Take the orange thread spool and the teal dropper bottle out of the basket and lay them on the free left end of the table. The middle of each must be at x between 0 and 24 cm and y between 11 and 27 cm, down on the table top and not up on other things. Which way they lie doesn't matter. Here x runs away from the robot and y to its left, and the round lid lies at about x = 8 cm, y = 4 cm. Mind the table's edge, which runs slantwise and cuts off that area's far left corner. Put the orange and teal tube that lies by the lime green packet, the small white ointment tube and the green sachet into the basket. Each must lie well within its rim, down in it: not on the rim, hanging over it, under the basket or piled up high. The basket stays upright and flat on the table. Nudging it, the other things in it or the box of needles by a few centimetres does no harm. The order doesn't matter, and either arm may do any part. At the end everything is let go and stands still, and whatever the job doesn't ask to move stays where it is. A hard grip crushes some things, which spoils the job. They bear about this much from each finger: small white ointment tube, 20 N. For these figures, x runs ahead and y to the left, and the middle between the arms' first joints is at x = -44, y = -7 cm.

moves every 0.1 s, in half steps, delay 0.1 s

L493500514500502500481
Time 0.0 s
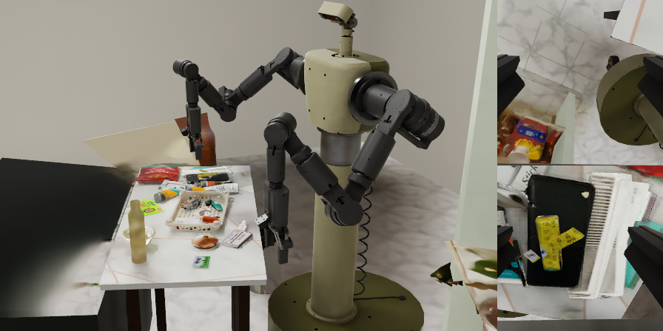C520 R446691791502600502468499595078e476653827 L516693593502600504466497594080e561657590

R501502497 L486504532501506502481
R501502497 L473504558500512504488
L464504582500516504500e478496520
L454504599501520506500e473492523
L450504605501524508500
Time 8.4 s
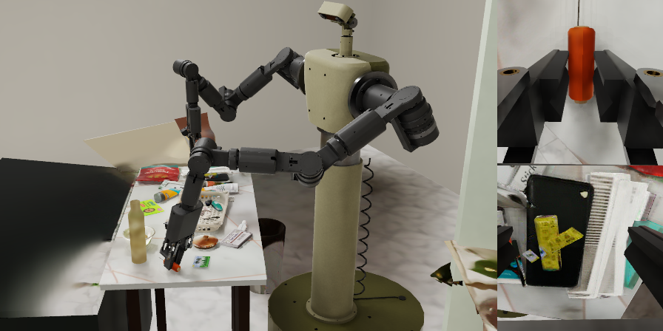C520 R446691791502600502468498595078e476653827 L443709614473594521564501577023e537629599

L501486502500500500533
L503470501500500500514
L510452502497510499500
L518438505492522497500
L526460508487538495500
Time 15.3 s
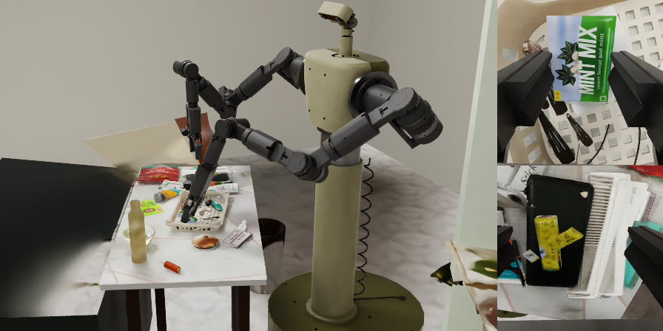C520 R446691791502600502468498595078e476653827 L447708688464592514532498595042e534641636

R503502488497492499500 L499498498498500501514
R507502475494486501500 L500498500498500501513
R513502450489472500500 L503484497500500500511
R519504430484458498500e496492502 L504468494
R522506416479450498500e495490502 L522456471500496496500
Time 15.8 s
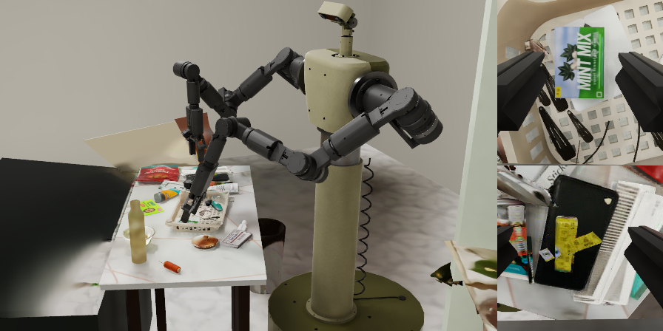C520 R448692783503600496452505588078e477654825 L447706687464593513532499595053e534641635

R523506409479446498500 L539446445499492494500
R526506405479446498500 L555464421499486492500
R526504405478446499500 L567484405499482487500
R526504405478446499500 L573490398501480487500e520520426
R525506404479446498500e494492466 L572490400501480487500e523518424
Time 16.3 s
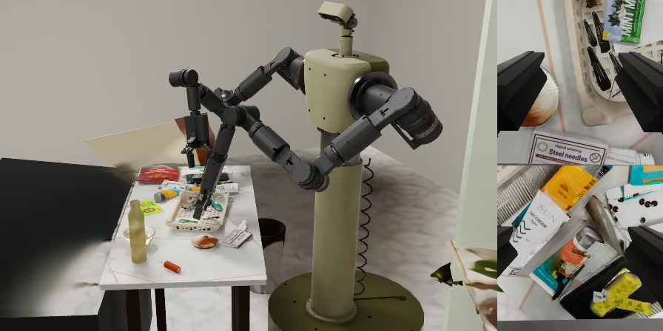C520 R454694759511597480415520549078e476653820 L460696669470595510520496598053e536644623

R525504404479446498500 L572492400499482487500
R526504405478446499500 L572490400501482487500
R526504405478446499500 L574492400501480487500
R527504407479446498500 L573492402499480487500
R526502414481452497500 L572492400499482487500
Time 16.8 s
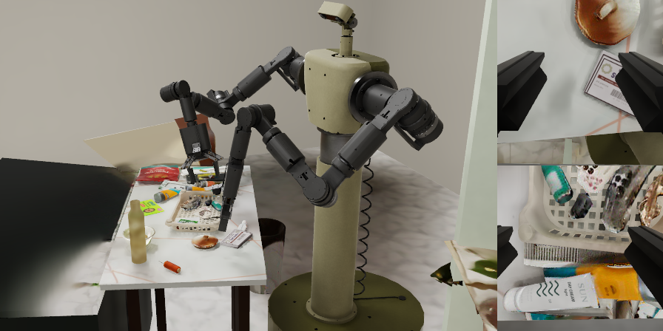C520 R461695733526592470403525493078e475650808 L480693642481598506500494600053e544649605

R522502422484456498500 L572490400501480487500
R517502444488470499500 L574490400501480487500
R510500463493482499500 L574490400501480487500
R503500483496490500500 L573490402501480487500
R500498496 L573492402499480487500
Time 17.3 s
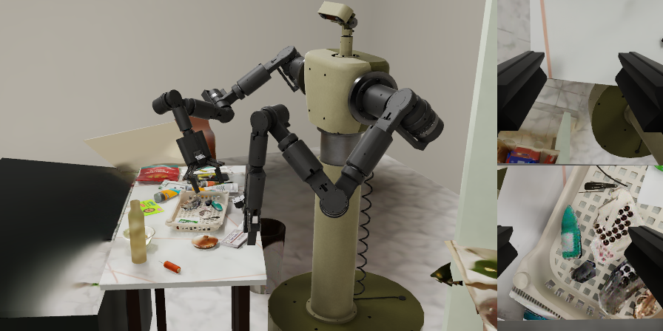C520 R465696718537588469411524461078e474645795 L500691615492600505481494598053e554651591

L567500409499482487500
L560508419501484488500
L542514442501488493500e543494455
L527516466500494496500e534492463
L512510482
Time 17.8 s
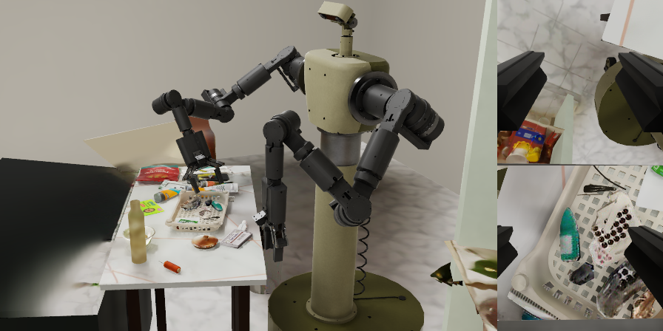C520 R465696717537588469411524461078e474645795 L515692595501600505467496594053e565651579

L503502497
hold
hold
R505518507498496501460
R509534511495492502460
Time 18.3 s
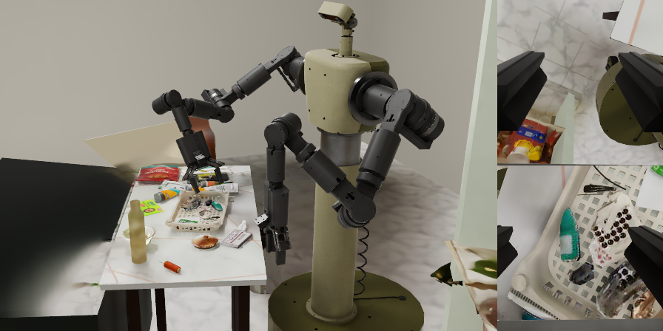C520 R465696717537588469411523460073e474646795 L516693593502600505466496594053e567650577

R517552503495492502468
R524564496495492502488
R521548493
R514530492
R506514493
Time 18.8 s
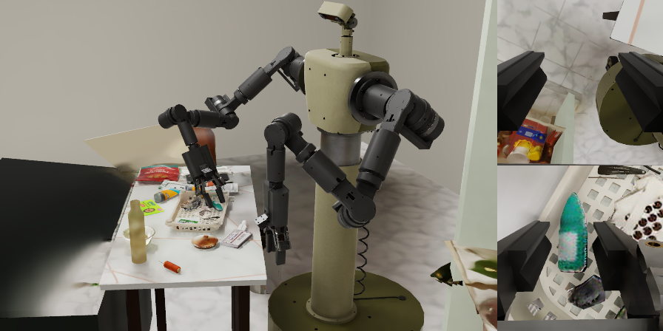C520 R470709717537587468414520454034e478653799 L516693593502600505466496594053e567650577

hold
hold
hold
R498500501502500499479
R498500501502500499479
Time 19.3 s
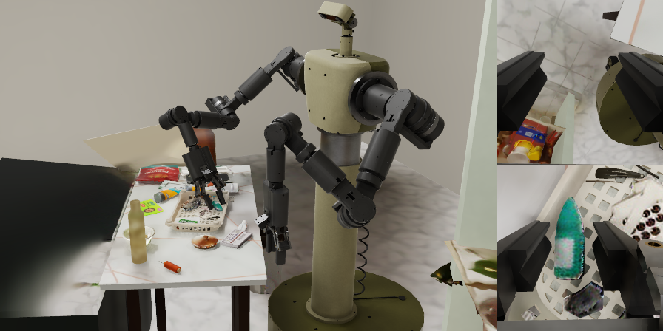C520 R470710717537587467414520454031e479653798 L516693593502600505466496594053e567650577

R500500500500500500486
R501502502500500500495
R500500500499500498494
R500500500499500498494
R500490500500500500504
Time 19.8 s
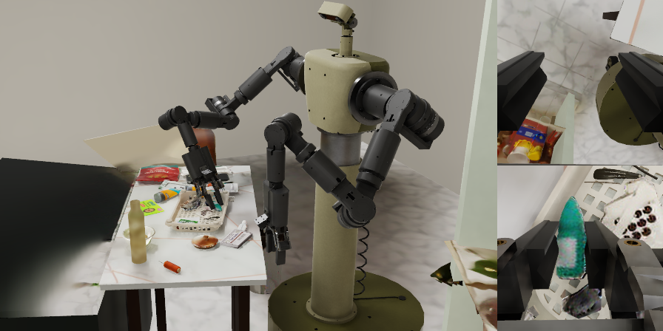C520 R470709716538587467414520454019e478653798 L516693593502600505466496594053e567650577

R500478500
R500462500
R500450500
R499458498
R500472500
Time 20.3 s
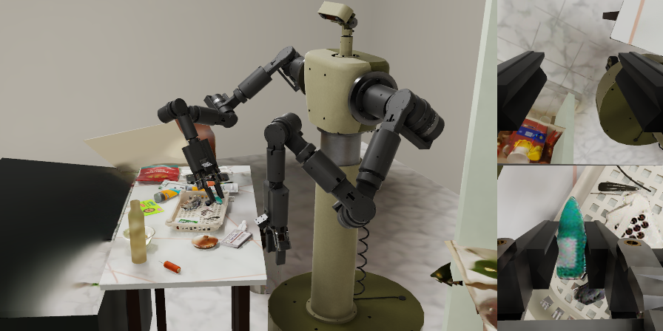C520 R470702717538587468414520454019e477651797 L516693593502600505466496594053e567650577

R500486500
R500496500
hold
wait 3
R503496481500506500500
R504492465497510499500
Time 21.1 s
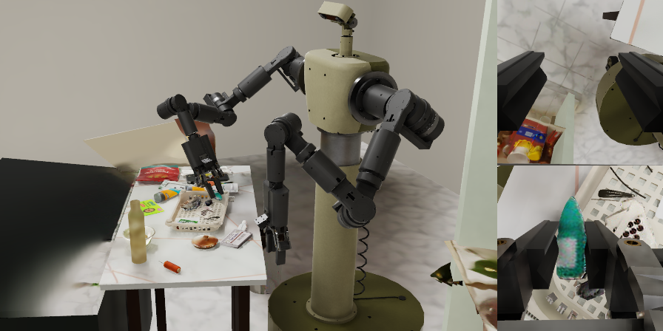C520 R470699716538587468413521455019e477650796 L516693593502600505466496594053e567650577

R508486433495518498500
R511484406493526499500
R516482388491530500500
R516484379492534497500
R518490374490532498500
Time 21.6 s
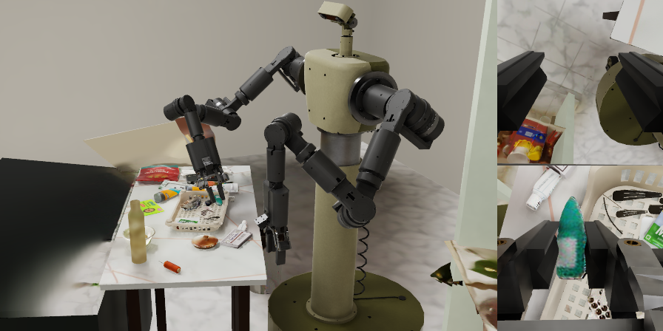C520 R473695693530584455405520475019e481651786 L516693593502600505466496594053e567650577

R518494374490532498500
R517500376490534498500
R519504376490534498500
R519506376492532497500
R518504374490532498500
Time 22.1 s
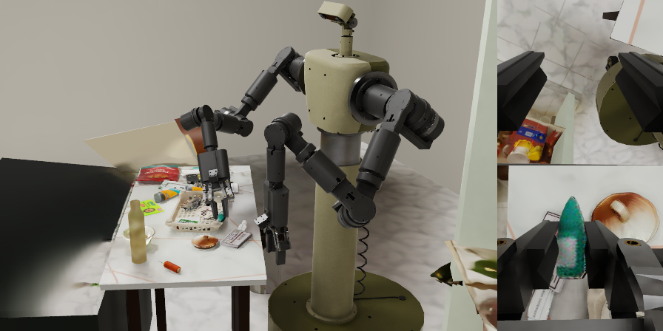C520 R477695659514579440403522506019e493652770 L516693593502600505466496594053e567650577

R516514379491532500500
R516524383493532499500e538466444
R513544426495520498500e518476470
R504558470496506502500
R499550492
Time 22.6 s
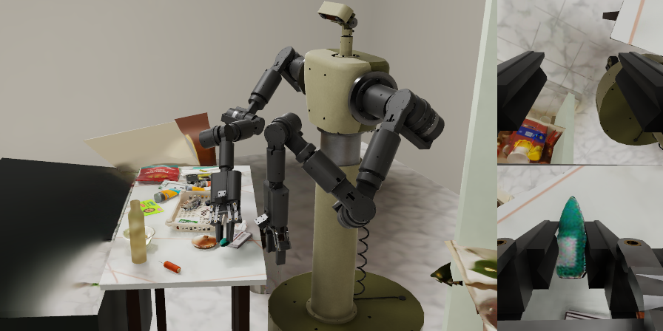C520 R480702633499574433408525529019e503647757 L516693593502600505466496594053e567650577

R503532497
R500516500
Re491496504
Re490494502
hold
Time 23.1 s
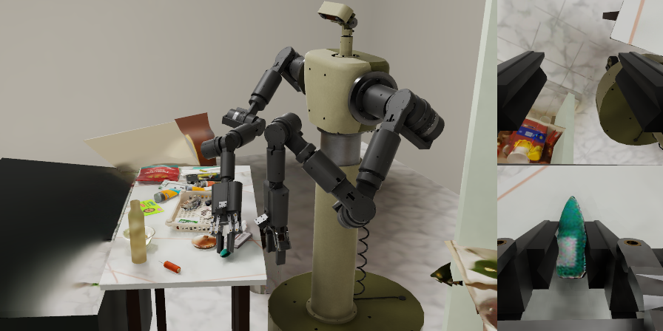C520 R480708632499574433408525529019e504648757 L516693593502600505466496594053e567650577

hold
hold
R500498500500500500534
R500498500500500500534
R501482502500500500526
